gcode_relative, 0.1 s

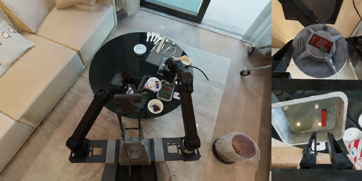R 454 -275 101, 0 4 -100, 88 -47 -2, 21. L 340 -133 276, -39 -90 19, 91 -41 -10, 95. Camera -144 -14 1129, 47 -1 -88, -2 -100 0

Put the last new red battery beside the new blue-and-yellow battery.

T1 G91 G1 X1.0 Y-0.3 Z-8.9 A-0.1 B-0.1 C0.6 S19.7
T2 G91 G1 X0.0 Y0.0 Z0.0 A0.0 B0.0 C0.0 S53.4
